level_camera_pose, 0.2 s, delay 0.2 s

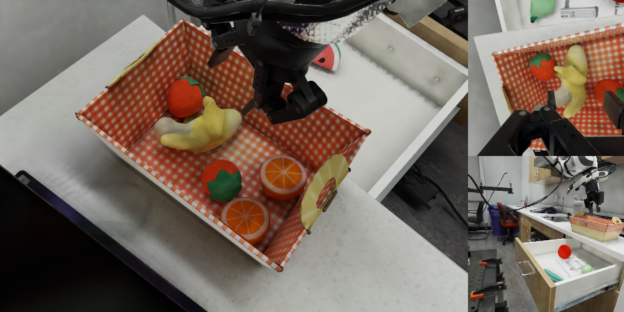R 10 375 271, -27 94 21, 58 33 -75, 55. Camera 519, 2 89 45, 100 -2 0
R503594318473594521558533425055

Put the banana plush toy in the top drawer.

R501594314473594521558533426054
